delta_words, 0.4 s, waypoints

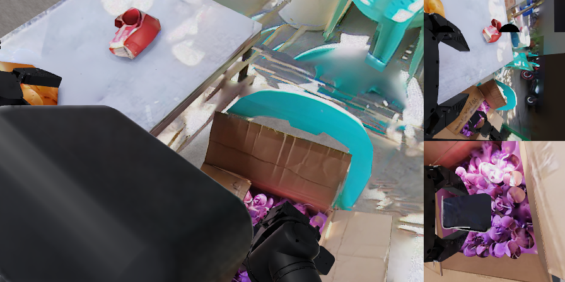R 92 969 318, -28 94 20, -58 0 -82, 90. L -295 652 531, 71 59 40, 50 -1 -87, 108. Camera 781, 0 84 55, 100 0 0

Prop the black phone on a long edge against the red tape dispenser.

R right 1 up 3 near 1 tipaway 0 close 41 L right 4 up 1 near 1 tipaway 0
